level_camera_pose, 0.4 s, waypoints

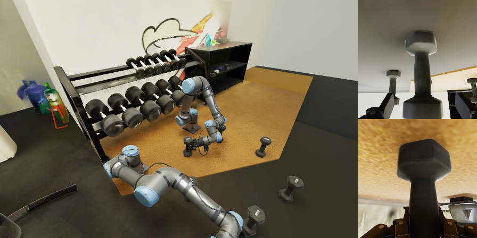R 72 962 986, -86 50 9, -11 0 -99, 38. L 377 926 317, 51 50 70, -81 -1 59, 88. Camera 1029, 0 55 83, 100 0 0
R518740497414550509489500401038 L594731329551550570419499559088

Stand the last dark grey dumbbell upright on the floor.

R518742497414550509490500401000 L594731329551550570419499559087
